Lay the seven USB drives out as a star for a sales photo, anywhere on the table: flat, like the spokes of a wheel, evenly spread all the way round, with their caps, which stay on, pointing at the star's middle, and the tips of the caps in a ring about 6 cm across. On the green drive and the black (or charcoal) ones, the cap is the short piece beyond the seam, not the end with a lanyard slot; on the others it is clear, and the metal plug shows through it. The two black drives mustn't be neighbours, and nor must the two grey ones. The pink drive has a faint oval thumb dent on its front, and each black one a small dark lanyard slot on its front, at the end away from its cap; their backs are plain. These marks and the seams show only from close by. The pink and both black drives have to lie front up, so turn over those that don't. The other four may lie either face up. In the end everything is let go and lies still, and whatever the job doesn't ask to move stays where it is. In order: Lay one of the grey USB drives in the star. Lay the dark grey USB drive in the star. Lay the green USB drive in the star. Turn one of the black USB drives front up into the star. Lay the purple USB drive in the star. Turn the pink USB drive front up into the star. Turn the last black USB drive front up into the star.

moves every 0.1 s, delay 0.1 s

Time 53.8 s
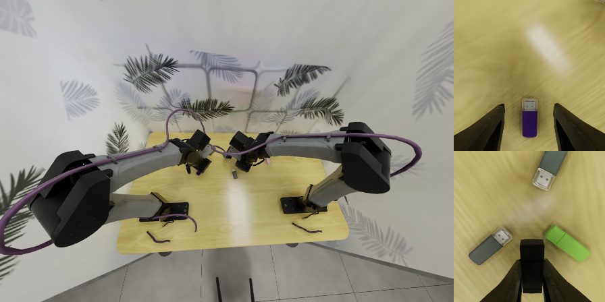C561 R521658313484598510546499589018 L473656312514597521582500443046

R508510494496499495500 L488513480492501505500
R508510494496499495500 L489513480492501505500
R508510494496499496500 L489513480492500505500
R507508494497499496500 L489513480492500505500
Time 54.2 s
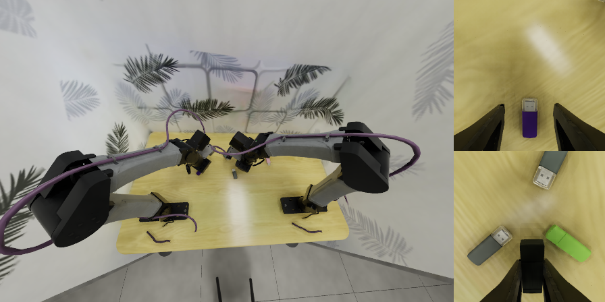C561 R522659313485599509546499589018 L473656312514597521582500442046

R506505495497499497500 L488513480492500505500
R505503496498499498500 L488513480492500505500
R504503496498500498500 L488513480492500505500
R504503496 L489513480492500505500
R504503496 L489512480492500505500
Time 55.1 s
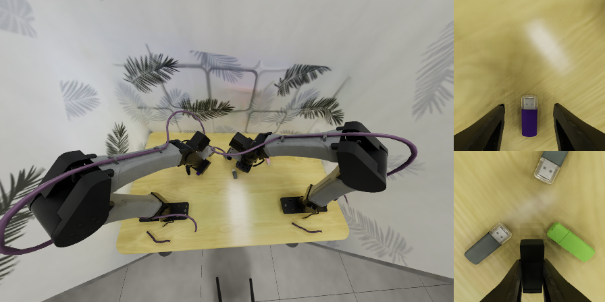C561 R522660313487599508545499589018 L473657311514597520582501442046

R503503497 L491509484493500504500
R502502498 L491509485493500504500
R501501499 L492508486494500504500
L493507488494500503500
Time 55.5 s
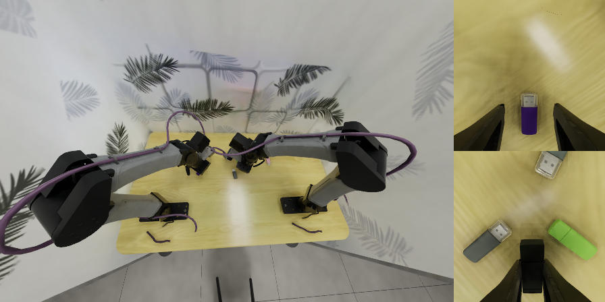C561 R523660312488599507545499589018 L472658310513597519582500442046

L494506488495500503500
L494506488495500503500
L492507486495500503500
L491507484495500503500
L491508484495500503500
L492506487495500503500
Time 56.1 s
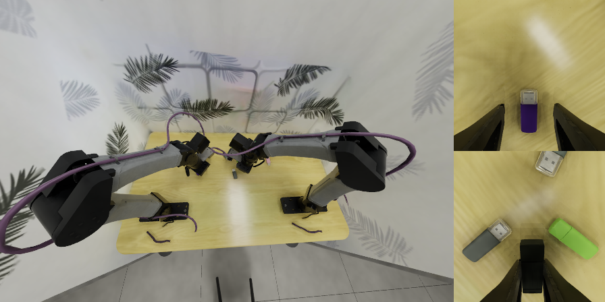C561 R523660312489599507545499589018 L471659309512598517582500442046

R499501500 L493508488494500504500
R498502501499500499500 L493510487493500504500
R499506500 L491514485491500505500
R499507500498500498500 L491515485491500506500
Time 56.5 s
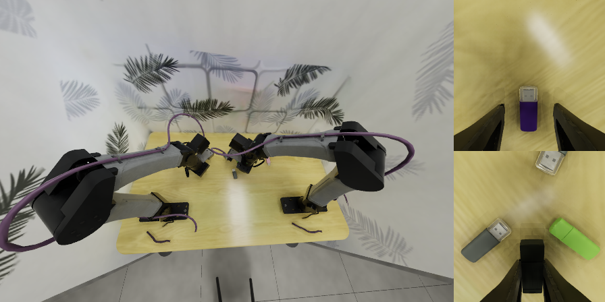C561 R524661312490599506545499589018 L470660308510598515582500442046

R499506500499500498500 L491515484491500506500
R499506500499500498500 L491514484491500506500
R498505501499500499500 L492510486493500504500
R498504500499500499500 L493507488494500504500
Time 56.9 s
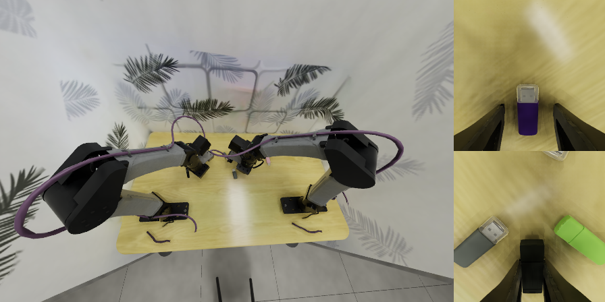C561 R525664311493600504545500589018 L469664306507599510582500442046

R497502501500500500500 L495502490496500502500
R496499502 L496499492498500501500
R497499502500500501527 L496499492498500501494
R497499502500500501527 L495500492497500501494
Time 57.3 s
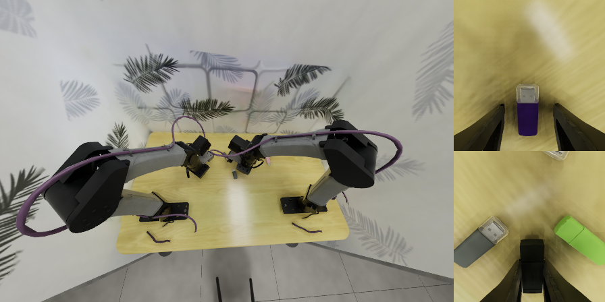C561 R525664311493600504545500589023 L469664306507599510582500442045

R496500501500500501517 L495500492497500502488
R496500501 L495500491497500502488
R496500501 L496500491497500502488
R496499501 L495501491497500502488
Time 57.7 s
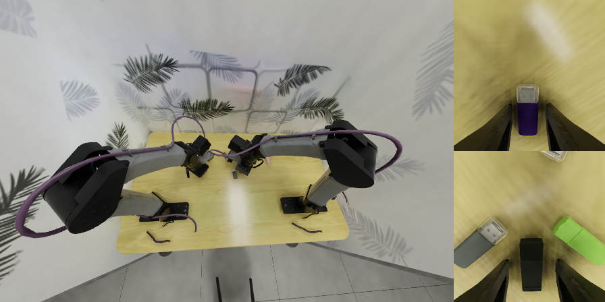C561 R525664311494600504545499589044 L469664306507599510582500442030

R496500501 L495501492497500502488
R496500501 L495500492497500502488
R496499501 L495501492497500502491
R496500501 L495500492497500502492
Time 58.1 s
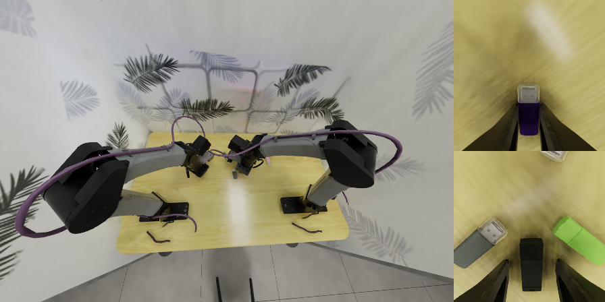C561 R525664311494600504545499589044 L469664306507599510582500442019

R496500501 L495500492497500502494
R496500501 L495500492497500502504
R496492501 L495493491497500502500
R496485501 L495486491497500502500
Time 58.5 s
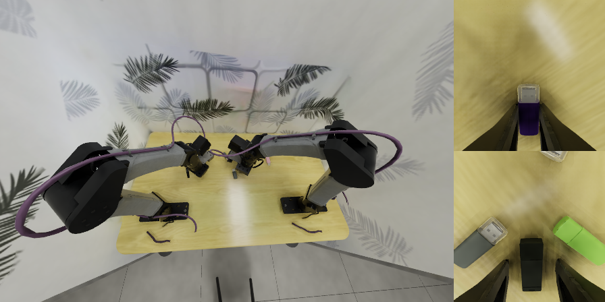C561 R525664311494600504545499589044 L469664306507599510582500442018

R499473501500499501500 L496474493
R500464502501498502500 L498465496
R517465508502491503537 L501471497
R531468514503485503537 L501481494
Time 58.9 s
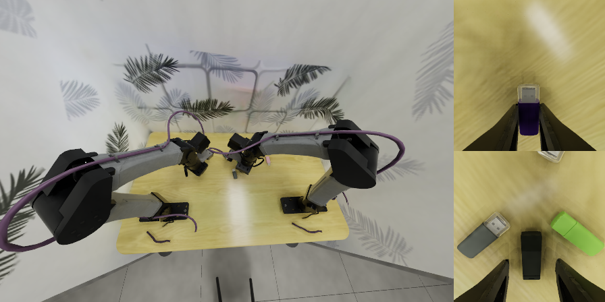C561 R525660311495600503544499590053 L469656306507599510582500442018

R558479524504474502519 L514493492497501502500
R579490526504465500500 L528496494498501501500
R580497523504461500500 L554498500499502499500
R568498521505459501500 L570499505500501498500
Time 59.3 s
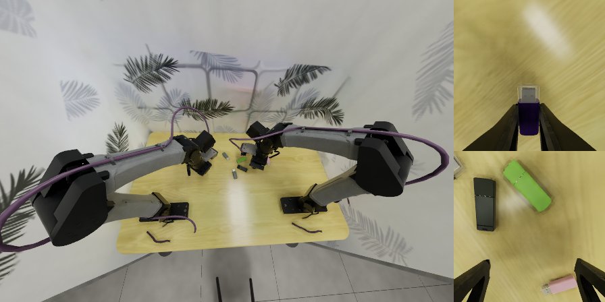C561 R544655320493600504530498596081 L476653305507599509579500438018

R540501514505465502500 L572500507501500497500
R520506507505472503500 L566501508502498497500
R504509502504480503500 L543506506501496498500
R499510502503488504500 L526511505501496499500
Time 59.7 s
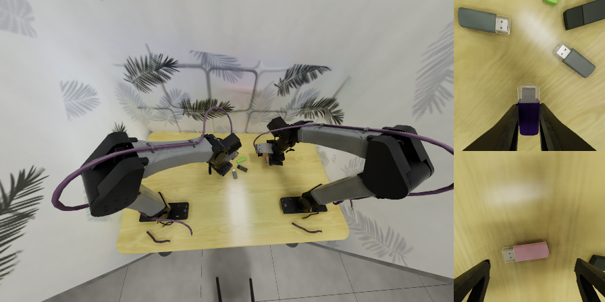C561 R560657325493600504503496600081 L499653306511599510574498433018

R497507504503493504500 L509515503500496500500
R497507503502496503500 L504516502500496500500
R498505501501497502500 L502515502500497500500
R498502500 L499515500
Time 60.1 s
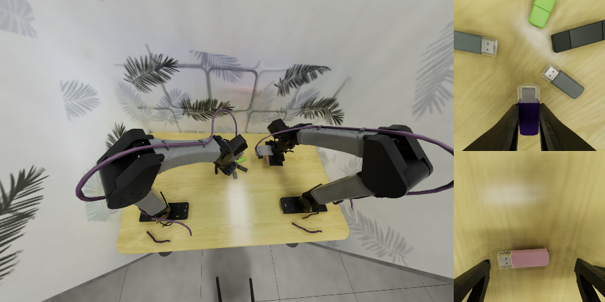C561 R560660325491599505495494600081 L504656307512599511576498435018

R498501499 L497512499
L497510498
R499500498 L497508498
R499500498 L496508498499498502500
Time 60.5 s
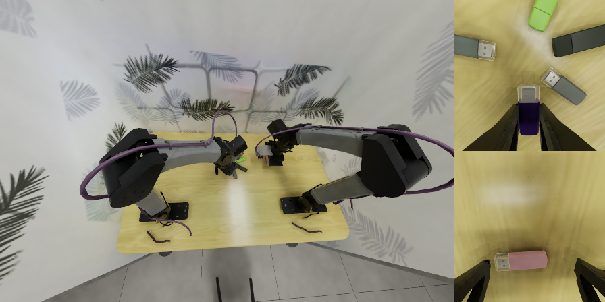C561 R559660326491599506495493600081 L504658307513598511576497435018

R499500498 L495508497499498503500
R499500498 L495508497498498503500
R499500498 L495508497498498503500
R499500498 L495508497498499503500
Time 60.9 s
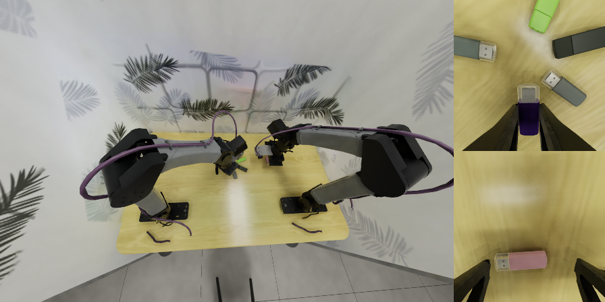C561 R559660326491599506495493600081 L504658308513598512576498435018

R499500498 L496507497498499502500
L496507497498499502500
L496507497498499502500
L496507496498499502500
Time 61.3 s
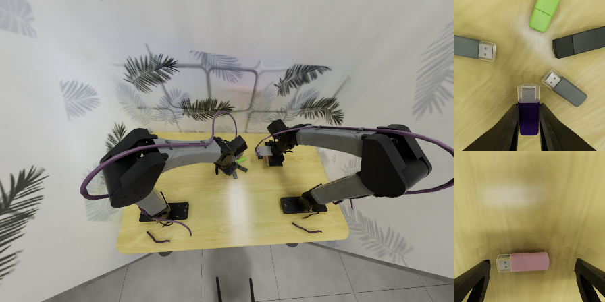C561 R559661325490599505494494600081 L504658308513598512576498435018

L496507496498499502500
L496506497
L497505497
L497505497
L497505497
L497505497
L497505497
L497505497
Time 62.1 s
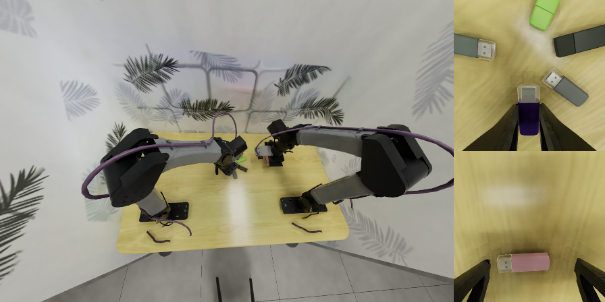C561 R559661325489599505494494600081 L504658307512599511576498436018

L497504498
L497504498
L498504498
L498504497
L498504498
L498503498
L498503498
L498503498
L498503498
R502505498498500499500 L498503498
R504510495496500498500 L498503498
R505514494495500497500 L497507497498499502500
R505517492493499497500 L496510497498500504500
R504516493493499497500 L496512496497500504500
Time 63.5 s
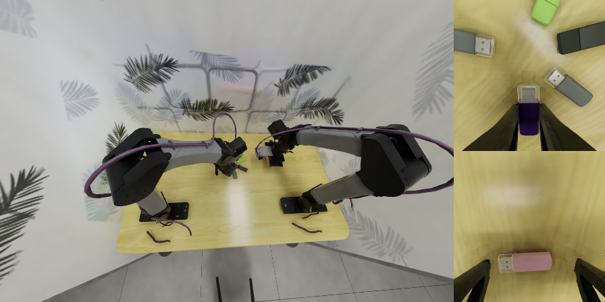C561 R560662325490599504494496600081 L503660307511599510577498436019

R503514493494499497500 L496511497498500504500
R502509495496499498500 L496509497498500503500
R501507496497500499500 L496508497498500503500
R500504498 L498503499499500501500
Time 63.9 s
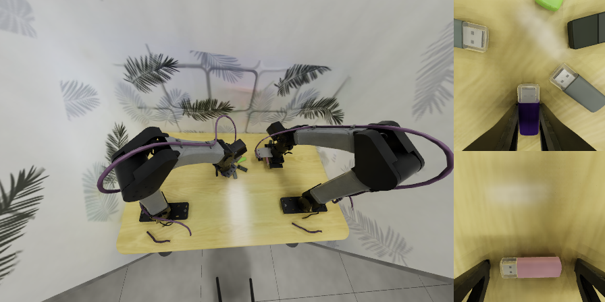C561 R561664323492600500494499600081 L502664306507599507577499436019

R500502499499499500500 L500499500500500500500
R500502499499499500494 L500499500500500500527
R500502499499500500494 L500499500500500500527
R500502498499500499488 L500499500500500500517
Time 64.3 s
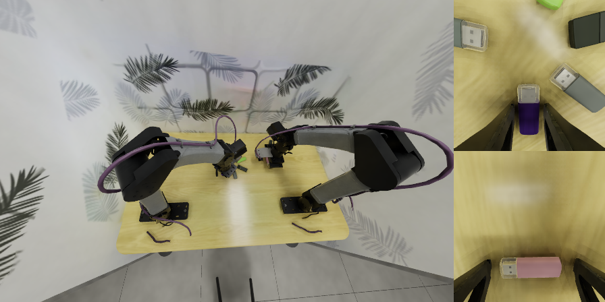C561 R561664324492600500494499600077 L502664306507600507577499436036

R500502498499500499488
R500502498499500500488
R500502498499500499488
R500502498499500499488
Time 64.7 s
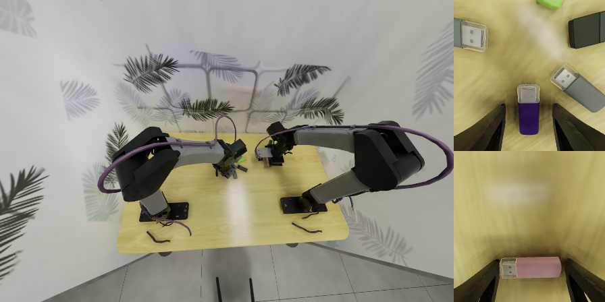C561 R561664323492600500494499600060 L502664306507600507577499436044

R500502499499500500488
R500502499499500500490
R500502499499500499491
R500502498499500499494
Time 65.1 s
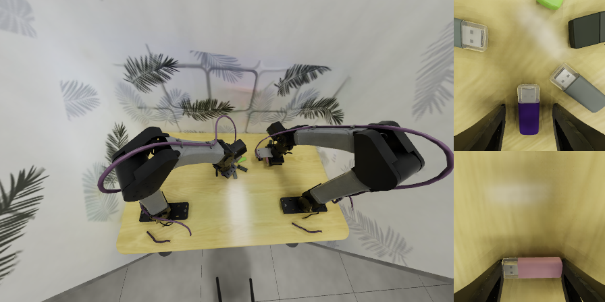C561 R561664324492600500494499600053 L502664306507600507577499436044

R500502498499500499504
R500493499 L500490500
R500485499 L501482500
R499469500499500500500 L501465501
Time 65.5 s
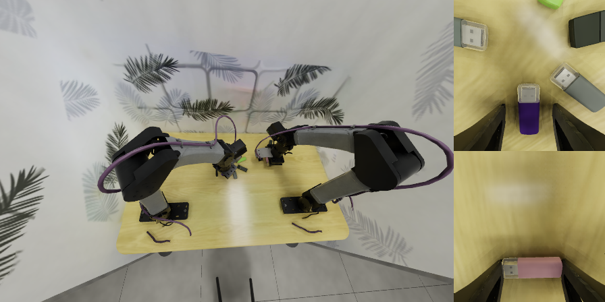C561 R561664323492600500494500600053 L501664306506600507577500436044

R497455503501501502500 L503450502
R489455510506505509500 L505447503502499497536
R484462513509509515500 L504453501501499496536
R474466520514513526500 L514466503499496490519
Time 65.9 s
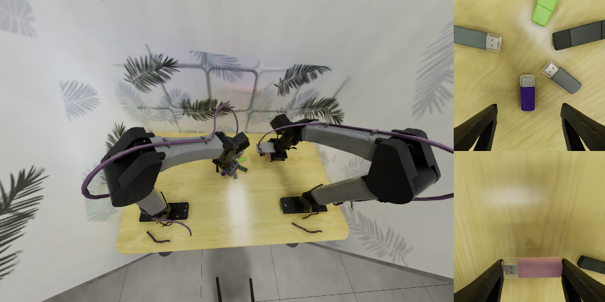C561 R559652326487599506496493600053 L503652307508599508577499437069

R465465529519516536500 L526474506496493482500
R460455533523516545500 L550470514495490467500
R457444536526513550500 L570462525494487454500
R459429531528508552500 L580449533494488444500
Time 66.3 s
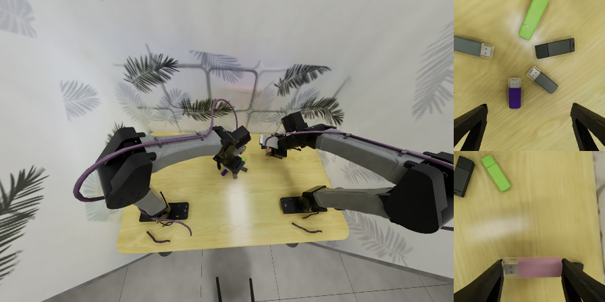C561 R552643331460587527516477596053 L510646308522598504580485443079

R462417525530503552500 L584437535494491438500
R469409511531497550500 L576423532494497437500
R475404499532492548500 L567415526495503438500
R482404481532486543500 L550408518497510442500
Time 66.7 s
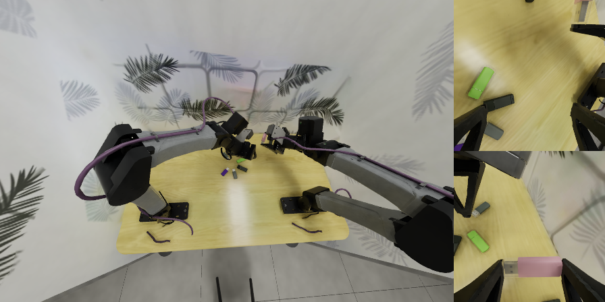C561 R544624335429550550536465586053 L530633318567574503567441456079

R487405467533482539500 L537404511499515444500
R492416457531480532500 L520404502502521449500
R496427451529480526500 L506405494505526453500
R495450454522480517500 L497414492509525460500
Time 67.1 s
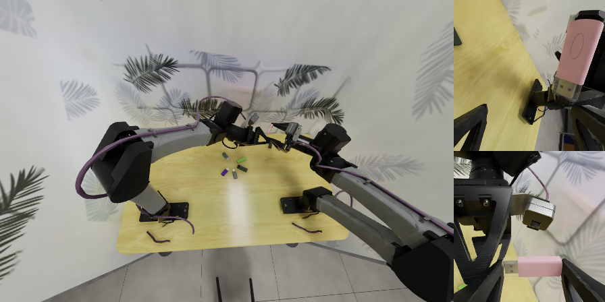C561 R543600328414504551544453577053 L539612321593534490527414457079

R493469458515481510500 L491422492513522466500
R492485470507484505500 L495441494513516475500
R496489486504492503500 L502459488511513483500
R498491494503497502500 L511473487509510489494
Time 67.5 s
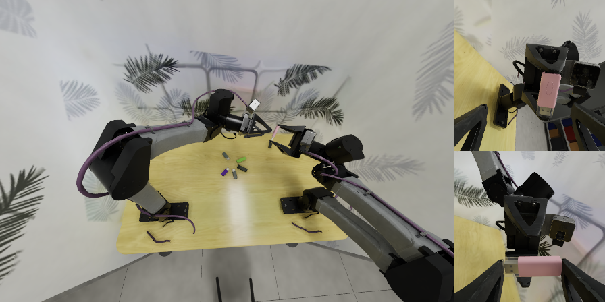C561 R542591317407488536536445576053 L538594320597508475495412452079

R499494498 L517481489508506492494
R499494500 L518485490507504493488
R499495501 L516487493506503494488
R499495501 L510487499506501494488
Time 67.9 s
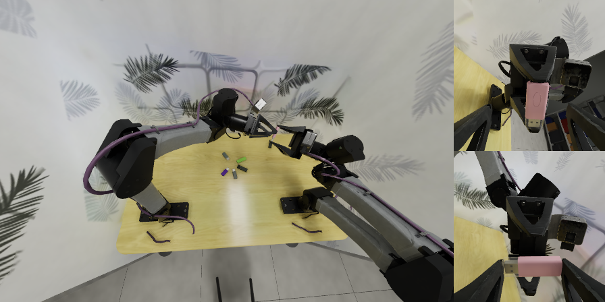C561 R542591316407487534535445576053 L542592316595505469488413451068

R499496502 L506486502507500494493
R499496502 L503486503507499494500
R499495502 L503487502507500495500
R500495501 L502487502506500495500
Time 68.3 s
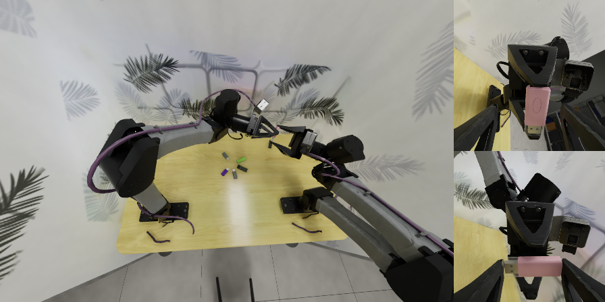C561 R542591316407487534535445576053 L543592316595504469488413451059

R500495501 L502487502506500495500
R500495501 L502488501506500495500
R499495502 L502488501506500495500
R499495502 L502488501506500495500
R500495502 L502488501506500495500
R500495501 L502488501506500495500
R500495501 L502489501506500495500
R500495501 L502491501505500496500
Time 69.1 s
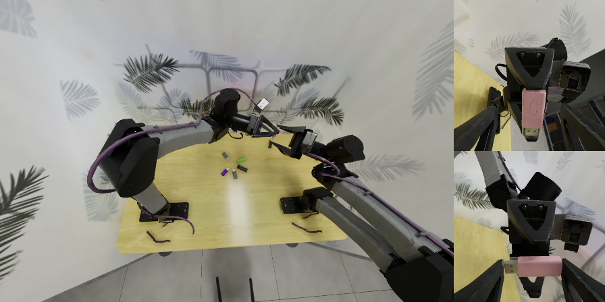C561 R542591316407487533535445576053 L543590316595503469486415450059

R500495502 L501495500503500498500
R499496502 L501498500
R499495502
R500495502
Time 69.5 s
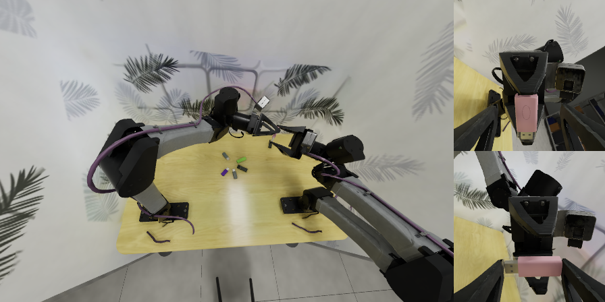C561 R542591316407487533535445576053 L543589316595502469484416448059

R500495501
R500495501
R500495501
R499496502
R499496502
R500495502
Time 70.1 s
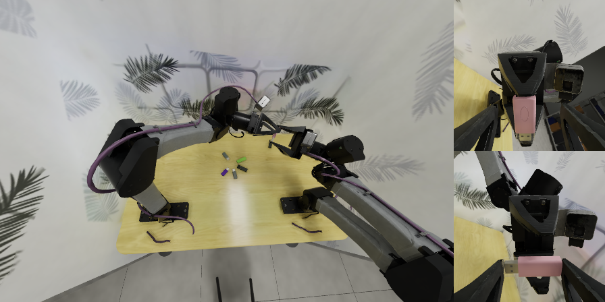C561 R542590316407487533535445576053 L544588316595501469484417447059

R500495501
R500495501
R500495501 L500501500500500500494
R500496502 L500501500500500500494
